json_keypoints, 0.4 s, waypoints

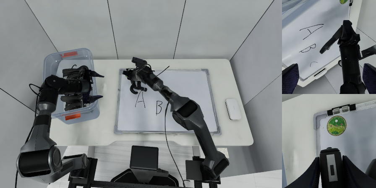R 476 82 129, 49 34 -80, -1 -92 -40, 28. L 313 213 281, 42 -59 -69, 82 -6 56, 84. Camera -89 6 961, 47 2 -88, 3 -100 -1
{"right": {"points": [417.6, 40.8, 225.1, 476.7, 103.8, 138.3, 476.1, 59.5, 119.1]}, "left": {"points": [262.5, 283.9, 363.9, 356.3, 210.0, 310.5, 270.4, 216.4, 252.1]}}

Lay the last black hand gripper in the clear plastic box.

{"right": {"points": [394.3, -2.2, 297.4, 431.1, 88.7, 227.4, 423.8, 77.4, 212.0]}, "left": {"points": [247.6, 246.7, 363.9, 340.7, 154.7, 364.1, 271.2, 143.5, 287.0]}}
